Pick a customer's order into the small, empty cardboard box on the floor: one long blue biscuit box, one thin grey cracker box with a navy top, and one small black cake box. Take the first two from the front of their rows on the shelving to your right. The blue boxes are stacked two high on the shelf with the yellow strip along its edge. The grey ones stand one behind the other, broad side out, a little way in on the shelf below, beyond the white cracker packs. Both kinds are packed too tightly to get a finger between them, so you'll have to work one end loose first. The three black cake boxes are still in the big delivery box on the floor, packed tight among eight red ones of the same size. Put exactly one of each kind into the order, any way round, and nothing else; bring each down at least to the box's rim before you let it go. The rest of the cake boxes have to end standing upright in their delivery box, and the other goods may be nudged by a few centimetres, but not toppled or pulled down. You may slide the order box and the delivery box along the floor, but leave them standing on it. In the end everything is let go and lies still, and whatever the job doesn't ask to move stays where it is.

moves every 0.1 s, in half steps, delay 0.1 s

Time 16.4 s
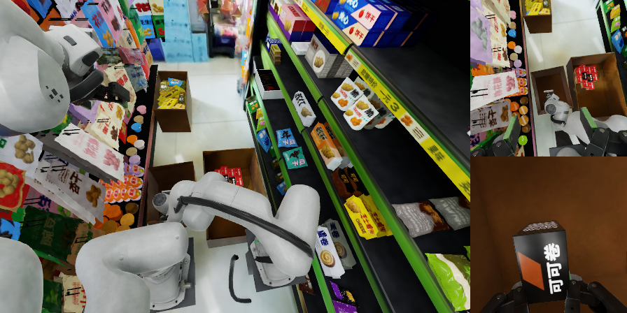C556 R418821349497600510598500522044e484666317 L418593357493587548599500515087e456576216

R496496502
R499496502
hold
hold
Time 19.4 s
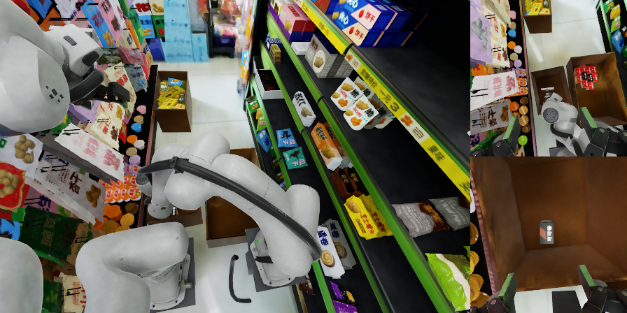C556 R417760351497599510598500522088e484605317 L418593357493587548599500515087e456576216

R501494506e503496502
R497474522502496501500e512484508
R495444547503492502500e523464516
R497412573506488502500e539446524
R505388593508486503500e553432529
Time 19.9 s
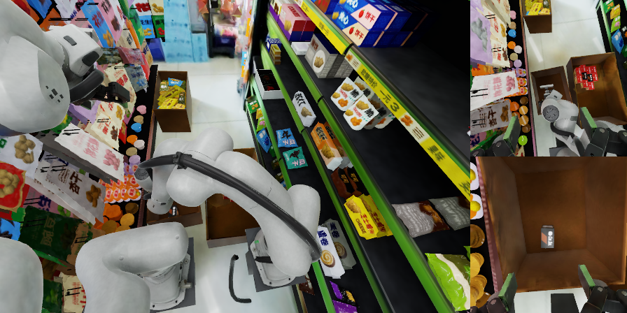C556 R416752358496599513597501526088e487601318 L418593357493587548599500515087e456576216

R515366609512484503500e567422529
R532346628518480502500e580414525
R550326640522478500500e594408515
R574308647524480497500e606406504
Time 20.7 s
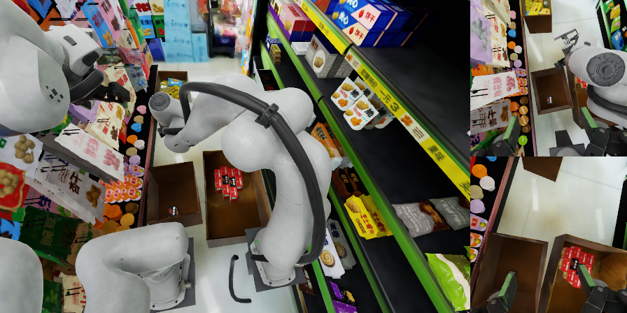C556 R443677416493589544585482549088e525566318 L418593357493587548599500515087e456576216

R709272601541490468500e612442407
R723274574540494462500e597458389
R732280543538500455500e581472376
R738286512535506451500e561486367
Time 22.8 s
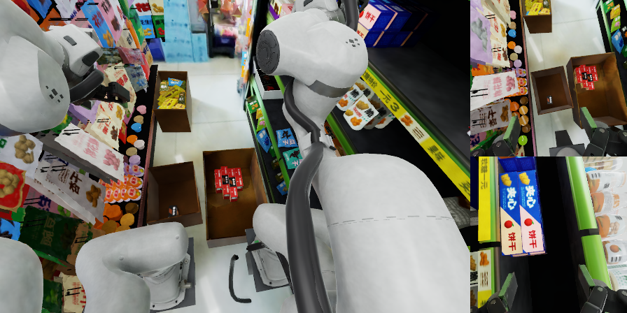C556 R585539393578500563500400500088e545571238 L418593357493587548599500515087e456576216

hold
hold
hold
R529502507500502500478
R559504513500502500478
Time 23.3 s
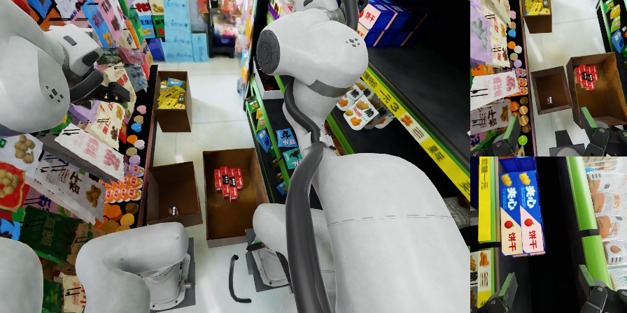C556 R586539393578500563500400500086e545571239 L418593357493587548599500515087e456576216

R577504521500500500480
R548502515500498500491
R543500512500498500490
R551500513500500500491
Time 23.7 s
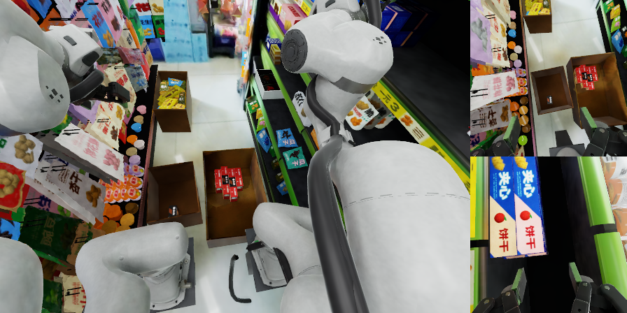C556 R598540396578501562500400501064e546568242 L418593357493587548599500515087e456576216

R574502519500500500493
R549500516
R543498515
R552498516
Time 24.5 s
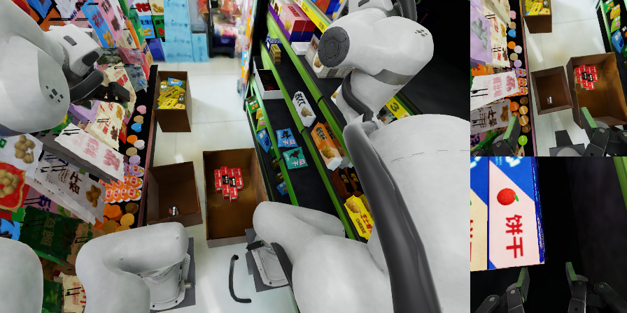C556 R617540403578501563500400501056e549563250 L418593357493587548599500515087e456576216

R499500523
R481498514
R464500502
R453500495
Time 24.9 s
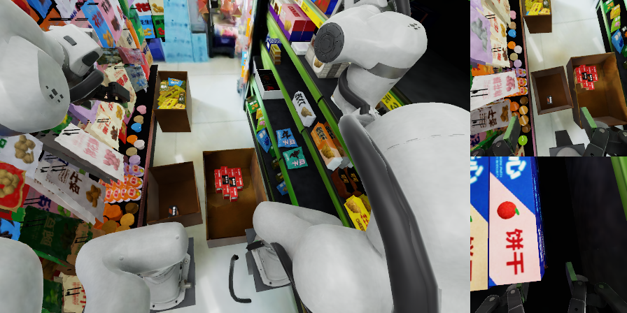C556 R615540406578500563500400501056e549562253 L418593357493587548599500515087e456576216

R456504494
R458502484500510500500
R455502474500518500500
R455510474500528500506
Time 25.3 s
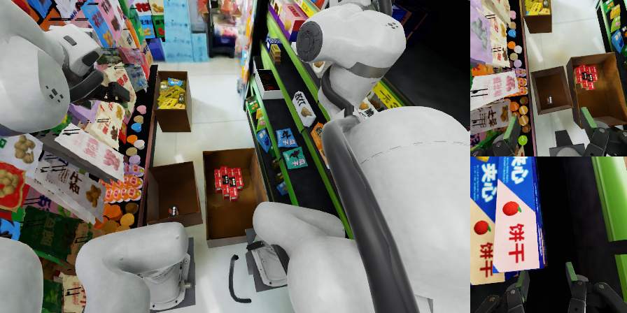C556 R607539404580500560500400500056e547563251 L418593357493587548599500515087e456576216

R465520481500532500506
R477528491502536501507
R479526498502538501500
R484518509500538500500
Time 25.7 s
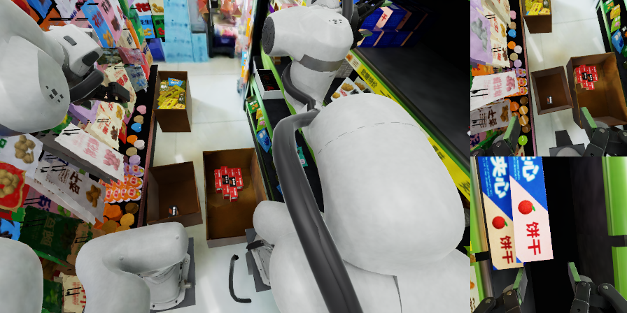C556 R600544401592500539500400500064e542561257 L418593357493587548599500515087e456576216

R486512524500536500500
R494502534502530501500
R495498533502526501500
R495494525500520500500
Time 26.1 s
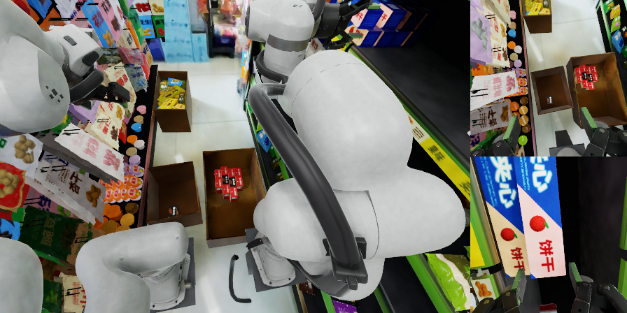C556 R598547406599500517500400501065e541556275 L418593357493587548599500515087e456576216

R495496511501512498500
R496496509501508498500
R497496508501510498500
R494498515500512500500
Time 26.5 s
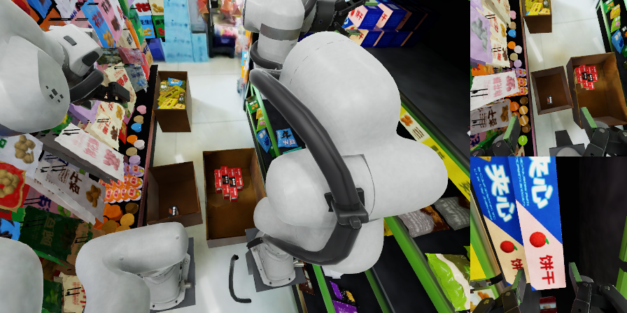C556 R598546409600500508500400501065e543555285 L418593357493587548599500515087e456576216

R496498517500512500500
R497496512501510498500
R493494510501510498500
R496498507500506500500
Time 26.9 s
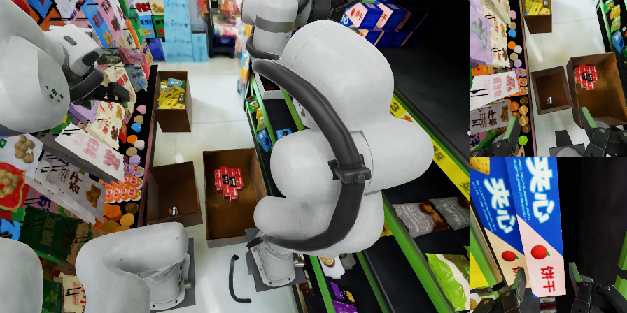C556 R598546412600500500500400501065e545554294 L418593357493587548599500515087e456576216

R498498503
R498496496
R495498497
R497500498
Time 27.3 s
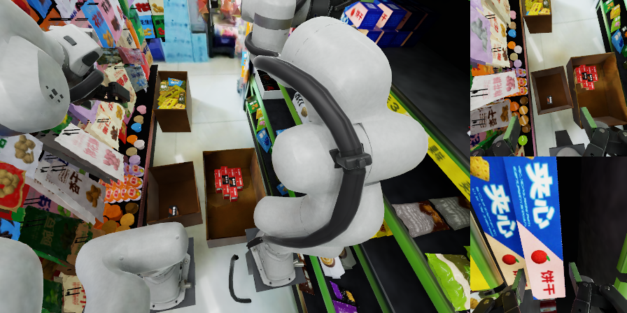C556 R598546413600500498501400501065e546555297 L418593357493587548599500515087e456576216

R497500498
R498498496
hold
hold
hold
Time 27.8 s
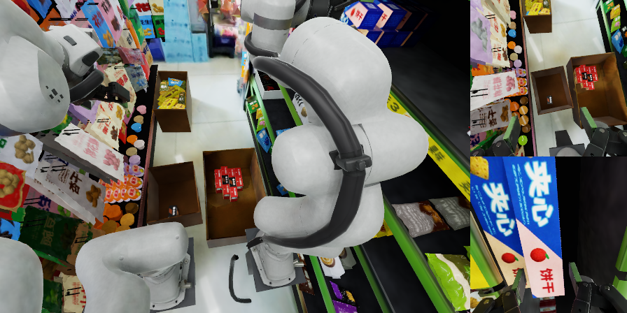C556 R597546413600500498500400501065e546555296 L418593357493587548599500515087e456576216

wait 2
R500500500500500500460
R499502497500502500460
R500502500500502500460
R500502500500500500460
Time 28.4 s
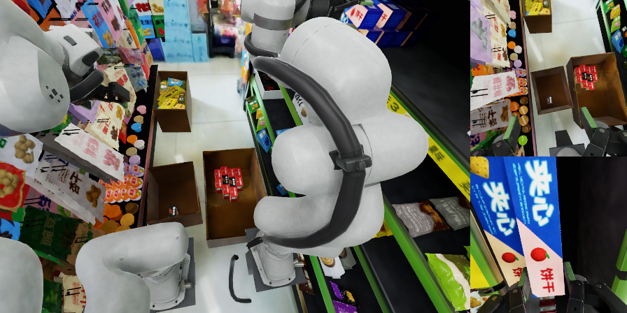C556 R597546413600500498500400501048e546555297 L418593357493587548599500515087e456576216

R501498503503500499460
R499498502503500499460
R487490498500498500460
R475484495499496502460
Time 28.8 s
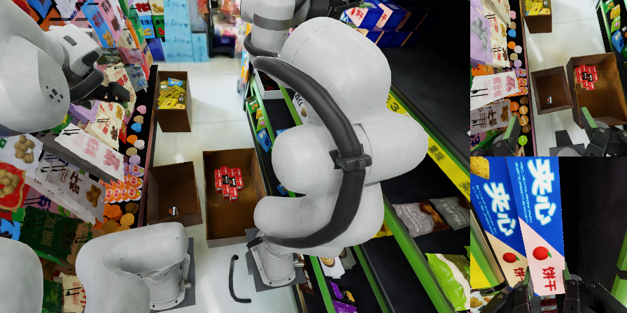C556 R597546413600500498500400500042e546555296 L418593357493587548599500515087e456576216

R453484490499490504490
R449490490501486506490
R454496493499486504490
R482498495499494502490
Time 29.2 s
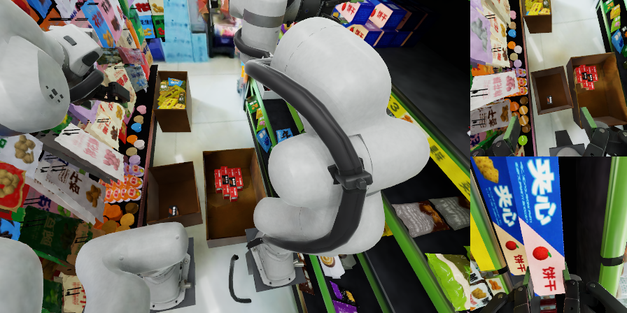C556 R588544412600503506503400500042e544555292 L418593357493587548599500515087e456576216

R488498499499496502490
R483498500501494503490
R475496498501492503490
R480496494
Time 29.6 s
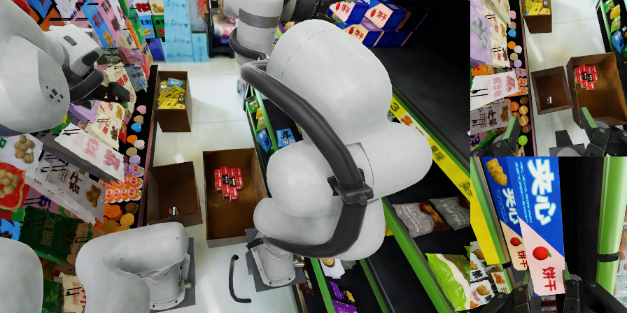C556 R584543411599505510505400501042e543555289 L418593357493587548599500515087e456576216

R488500499499496502490
R489500502
R486496500501496503490
R485496497501496503490
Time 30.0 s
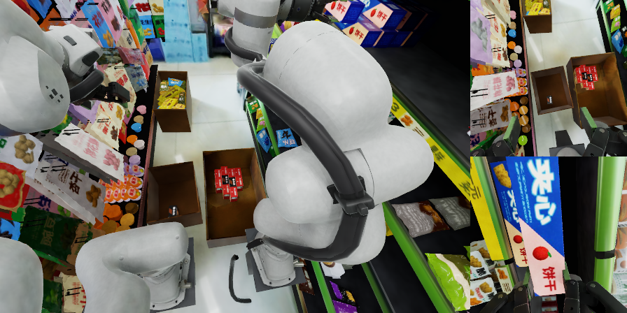C556 R580543411599507513507400501042e542555287 L418593357493587548599500515087e456576216

R491498496
hold
hold
hold
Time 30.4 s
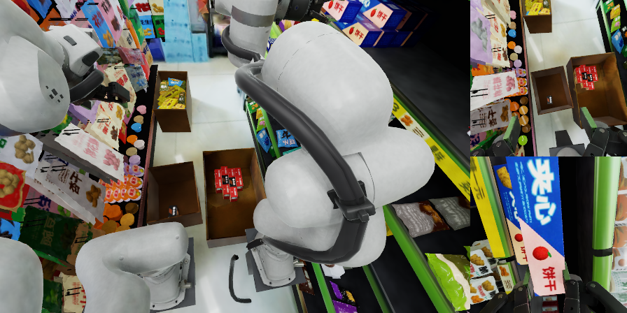C556 R579543410599508515508400501042e542555287 L418593357493587548599500515087e456576216

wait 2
R496510509499496502490e502500501
R483540532494490508490e506500509
R462590559490482518490e511498522
R437638583485474529490e516498540
R407678594483468539490e517500550
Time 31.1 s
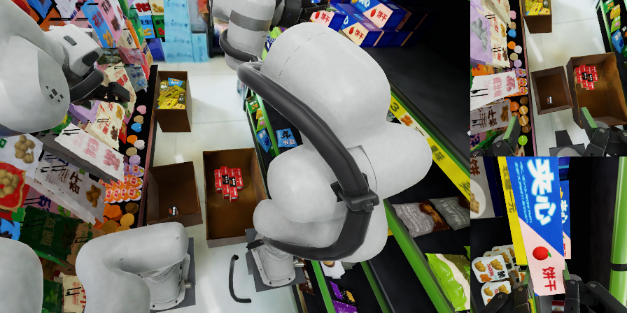C556 R573556419595518524516402508042e543555290 L418593357493587548599500515087e456576216

R373710591480466547490e514504561
R336738577475466551490e507508572
R301762551472468556490e495514582
R272774515468472561490e482522584
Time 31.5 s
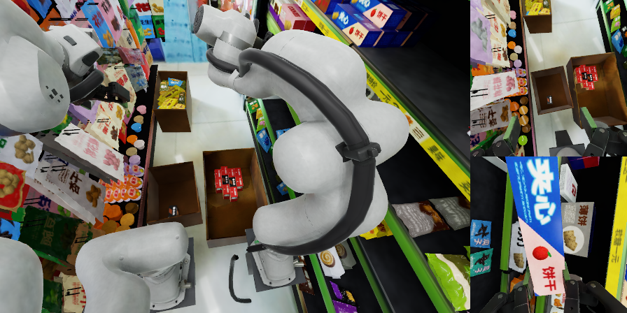C556 R542603437574554540544416532042e545556302 L418593357493587548599500515087e456576216

R364656497483486536490e486514546
R355658472481490535490e477518548
R301702437472490549490e460528555
R330678440475492536490e462526552
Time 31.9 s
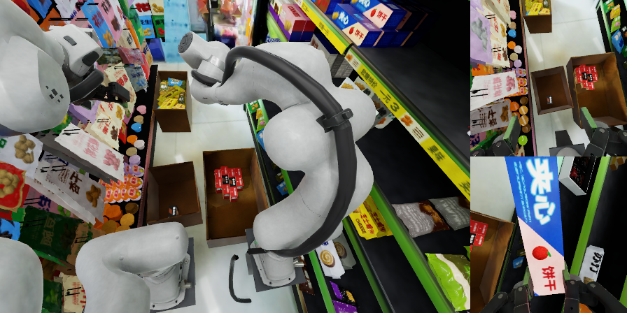C556 R505644434546581536563442551042e541560315 L418593357493587548599500515087e456576216

R354664430478500529490e452534550
R336664403472506544490e444538539
R356650402474502531490e446534533
R376654394479508520490e434544533
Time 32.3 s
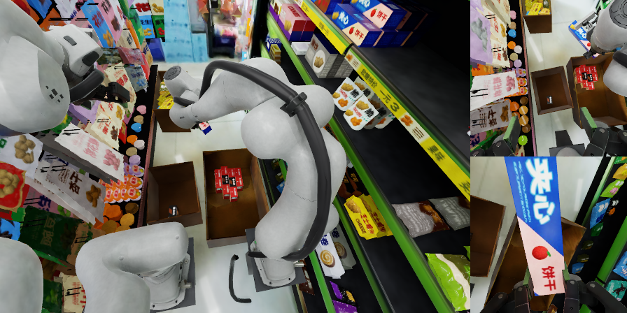C556 R468683415520596518575473561042e530567325 L418593357493587548599500515087e456576216

R382642389478518529490e430546521
R351708324470522530490e396572519
R385712330478526519490e383582505
R436662377487530513490e404572488
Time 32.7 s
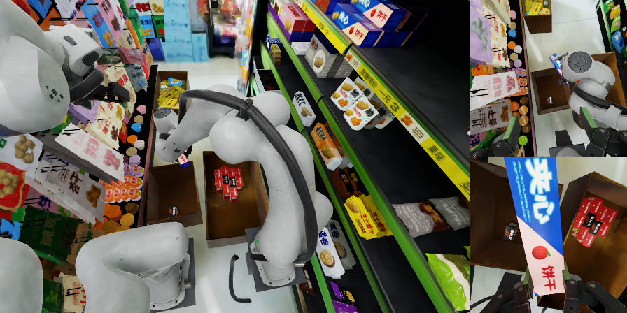C556 R442720385504600499585497552042e513579330 L418593357493587548599500515087e456576216

R469636397493530507490e418564475
R489632403499528502490e420566468
R503618425504526501490e427564462
R516590451507522500490e444552462
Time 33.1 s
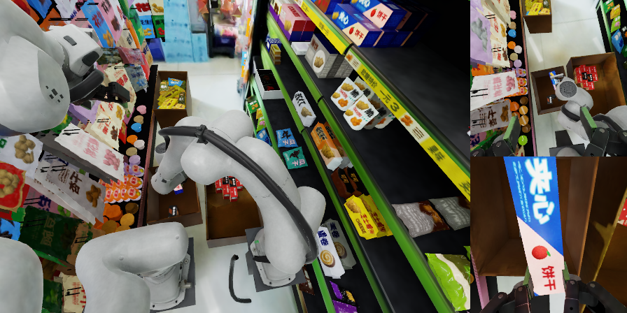C556 R436750363499600495594502533042e495594326 L418593357493587548599500515087e456576216

R521566469507516497490e459540467
R517548478507512497490e471530475
R510526490504506498490e484518484
R505508496e495506494
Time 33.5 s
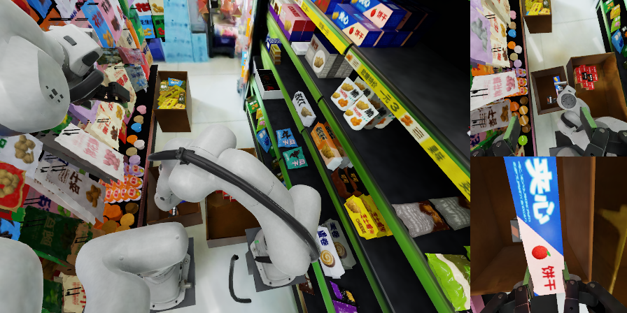C556 R440763357500600500597500523042e487602320 L418593357493587548599500515087e456576216

hold
hold
R502502497
hold
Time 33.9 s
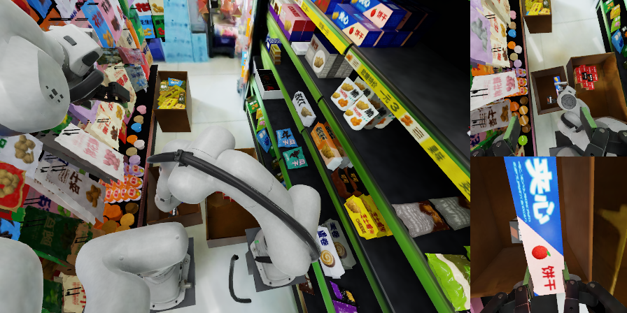C556 R440763357500600500597500522042e487603319 L418593357493587548599500515087e456576216

hold
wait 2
R497508501e498508503
R488532507e489532509
R478566514e480566518
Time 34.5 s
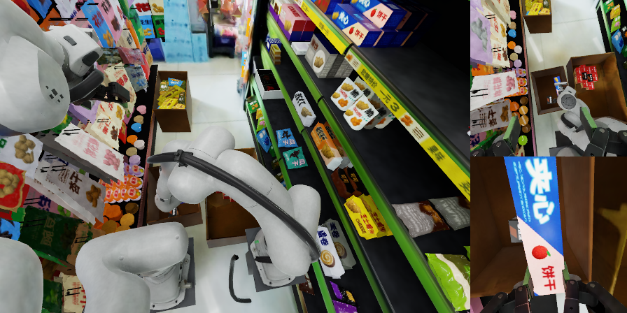C556 R440764357501600500597500522042e486605320 L418593357493587548599500515087e456576216

R470602519e478600526
R473624518503498499490e480624530
R475636515e488636528
R486644507e500644524
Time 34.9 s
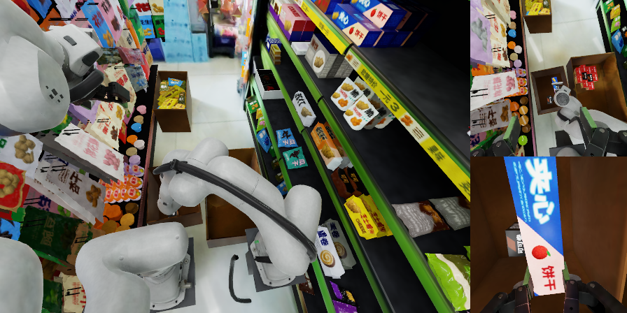C556 R436785359501600500597499523042e483624324 L418593357493587548599500515087e456576216

R496648502e512648518
R507640497e524642511
R513624492499502502490e531628504
R514602490e532604500
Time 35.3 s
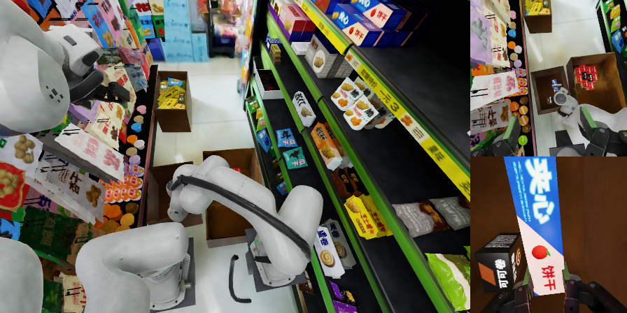C556 R438815358501600500597499523042e485652327 L418593357493587548599500515087e456576216

R513574492499502502490e528578497
R508544496e518546498
R501514498e507516500
R496498502
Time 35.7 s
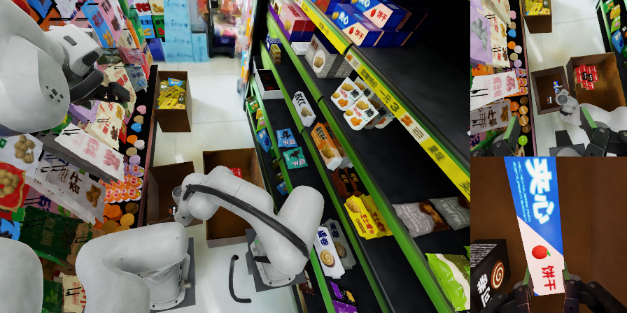C556 R440829356500600500597500522042e490667326 L418593357493587548599500515087e456576216

hold
hold
hold
hold
R500504500
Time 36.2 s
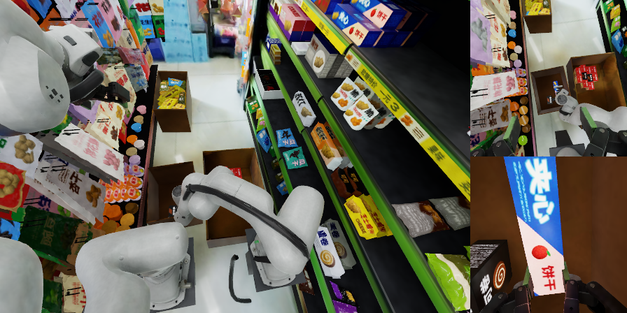C556 R440829357500600500598500522042e490667326 L418593357493587548599500515087e456576216

R500510500
R500510500500500500526
R500506500502500501526
R497502501502500501526
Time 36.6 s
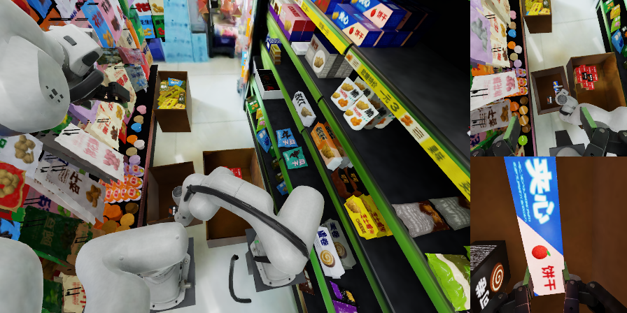C556 R440830356501600500598500522045e490668326 L418593357493587548599500515087e456576216

R497500501500500500518
R500454500500500500509
R500404500
R504368498
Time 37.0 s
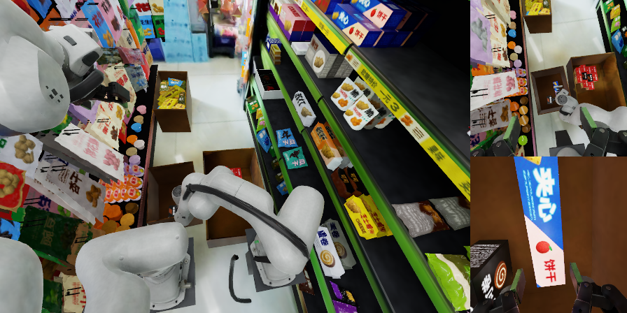C556 R439825357500600500598500522067e489664327 L418593357493587548599500515087e456576216

R508372496
R508388496
R507390497
R504382498
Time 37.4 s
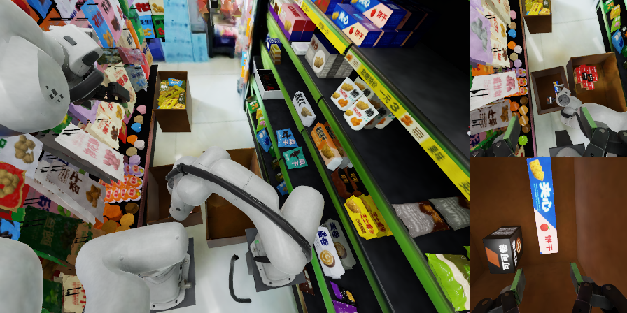C556 R440799357500600500598500522067e485636330 L418593357493587548599500515087e456576216

R504382498
R507388497
R506390499
R505396503500500500520
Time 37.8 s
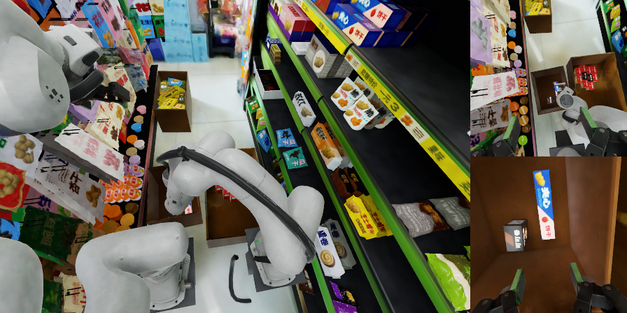C556 R439775357500600500598500522067e487613328 L418593357493587548599500515087e456576216

R503398507500500500520
R504444505498500499518
R503486499498500499508
R501514498
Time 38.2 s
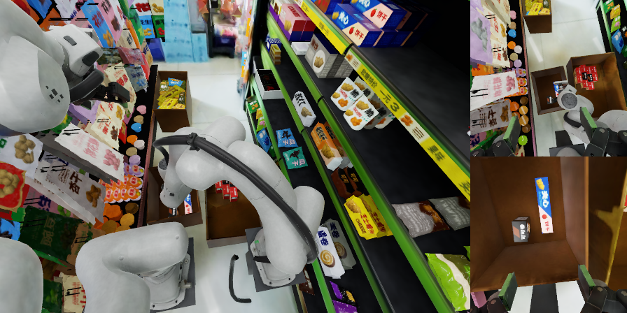C556 R440758358500600500598500522087e492598326 L418593357493587548599500515087e456576216

R497510501
hold
hold
hold
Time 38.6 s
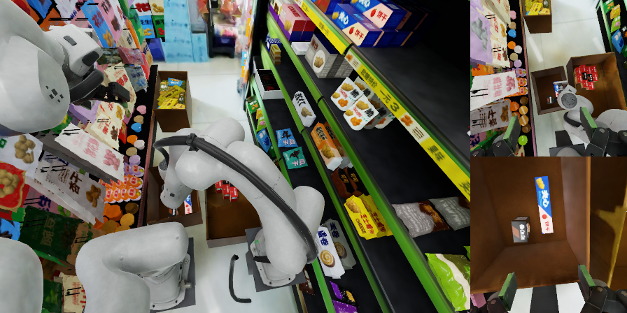C556 R440760358500600500598500522087e492599326 L418593357493587548599500515087e456576216

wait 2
R501498503e500498500
R503488509500502500500e507492504
R504474522502504501500e518482510
R508458534503506499500e529472517
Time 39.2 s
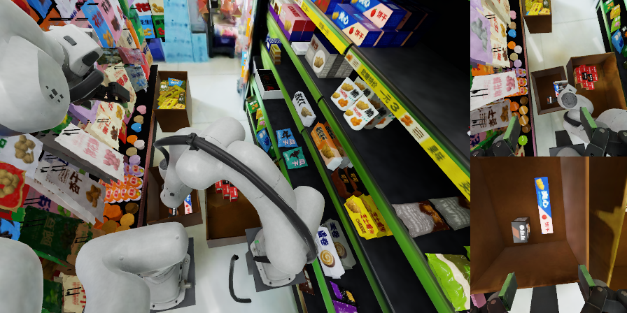C556 R440758359500600500598500521087e493598327 L418593357493587548599500515087e456576216

R514448543503508499500e540464523
R520440552504510498500e548458523
R528430565507512497500e555454523
R539420575511514498500e563448518
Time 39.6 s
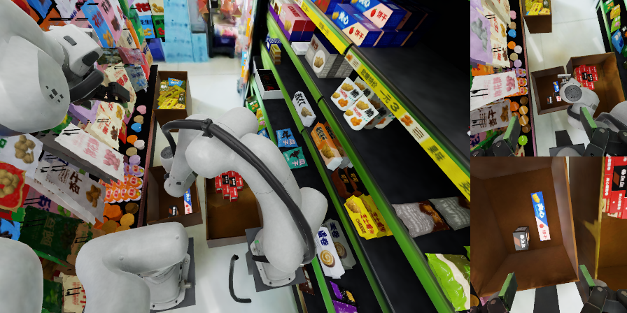C556 R443747370500600503599499515087e501591331 L418593357493587548599500515087e456576216

R553410586514514497500e572444515
R569404595518516495500e576442508
R582398604523518491500e581442502
R596392611527520489500e581444492
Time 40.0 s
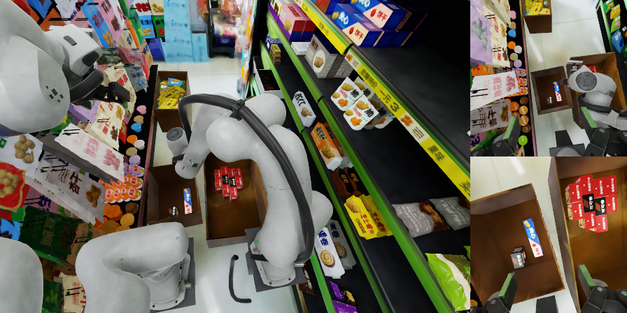C556 R455728390504599514600496503087e516580333 L418593357493587548599500515087e456576216

R614386614531522490500e582444483
R631380618535524488500e580446472
R646374613541524486500e576448462
R653368609545526484500e570454453
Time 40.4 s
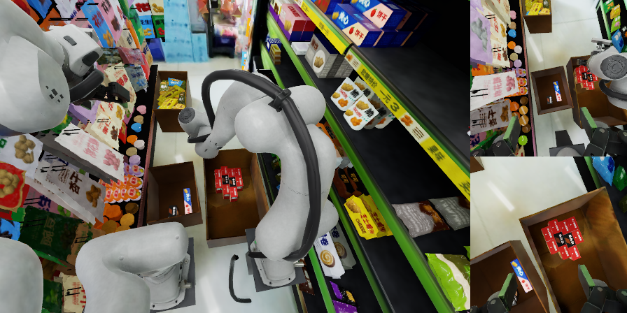C556 R480703415516592535598489484087e532569329 L418593357493587548599500515087e456576216

R665360600547526484500e561458445
R671356590548526482500e552462438
R670352577550526480500e542468434
R666348562551524479500e532474435
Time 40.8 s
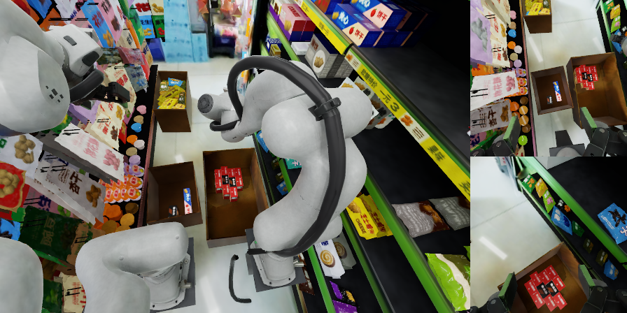C556 R516673437537572559591486460087e544560317 L418593357493587548599500515087e456576216

R659346547551522479500e522478432
R651348530550520480500e514482432
R639352517547516481500e507486437
R621362507543514479500e496490442
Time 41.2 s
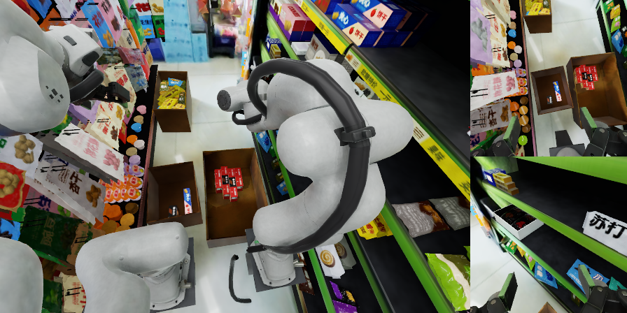C556 R550640447557541572581491441087e549556304 L418593357493587548599500515087e456576216

R602372496540512481500e489494449
R581388492534510482500e488496458
R566404489528506483500e489498463
R551424489523504487500e490500472
